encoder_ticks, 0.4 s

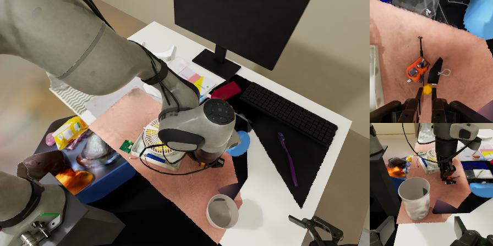R joints 52 -65 -94 -151 -19 123 -97, 351 -327 175, 7 82 -57, 100 -9 0, 88. L joints -11 31 -29 -122 26 146 -71, 434 -59 36, 0 0 -100, 23 -97 0, 15. Camera 208 -137 715, 42 30 -86, 58 -81 0
2637,1305,974,334,1828,3444,943,88,1928,2397,1718,663,2341,3706,1237,15

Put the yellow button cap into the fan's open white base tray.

2637,1308,974,334,1828,3444,943,88,1942,2359,1705,638,2306,3696,1264,0
